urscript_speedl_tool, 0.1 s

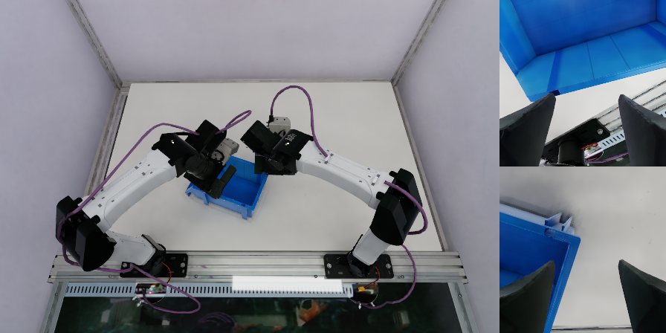R 60 787 435, 1 83 55, 100 2 -4, 61. L -122 794 370, 24 94 22, 78 -5 -62, 61. Camera 939, -1 87 49, 100 1 0

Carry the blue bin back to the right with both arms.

speedl(in_tool([0.040, -0.012, 0.027, 0.36, -0.11, -0.47]), a=5) # right
rq_move(73) # right
speedl(in_tool([-0.011, 0.001, -0.003, 0.20, -0.16, -0.71]), a=5) # left
rq_move(75) # left
